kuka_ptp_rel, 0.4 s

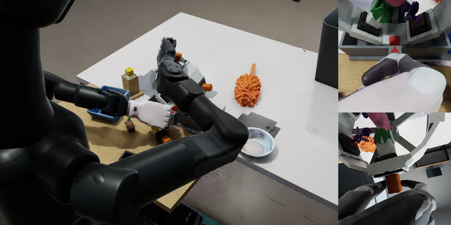R joints -74 -20 60 1 -91 -3 32, 574 29 254, 86 -5 -50, 18 96 21, 20, tips -14 91 166, -12 129 173, -20 99 121, -39 101 117, -57 106 111. L joints -56 33 -72 -3 80 -3 -17, 481 24 38, 64 5 -76, 8 -100 0, 56, tips 7 90 166, 6 163 176, 24 114 117, 31 107 108, 55 106 110. Camera -214 -485 834, 62 44 -65, 57 -82 -2

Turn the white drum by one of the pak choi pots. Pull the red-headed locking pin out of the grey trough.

R: GRIP(0.0)
L: PTP_REL {A1 -0.53, A2 1.38, A3 0.82, A4 -6.73, A5 -1.30, A6 0.14, A7 -5.68}
L: GRIP(60.9)
